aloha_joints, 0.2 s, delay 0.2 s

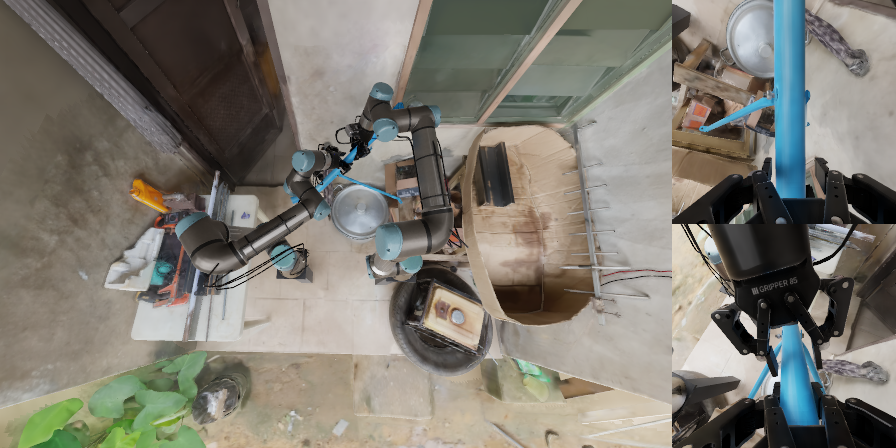R joints 99 -88 74 -70 -75 74, 434 -23 431, -13 24 -96, 91 42 -2, 38. L joints 39 -112 119 -144 -88 10, 420 10 411, 49 -54 -69, 82 55 15, 55. Camera -204 33 1351, 32 2 -95, 3 -100 -1
[0.683, -1.959, 2.084, -2.506, -1.532, 0.177, 0.63, 1.722, -1.527, 1.286, -1.230, -1.304, 1.287, 0.43]

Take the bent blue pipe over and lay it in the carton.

[0.681, -2.040, 2.063, -2.396, -1.532, 0.173, 0.63, 1.711, -1.535, 1.275, -1.217, -1.318, 1.277, 0.00]
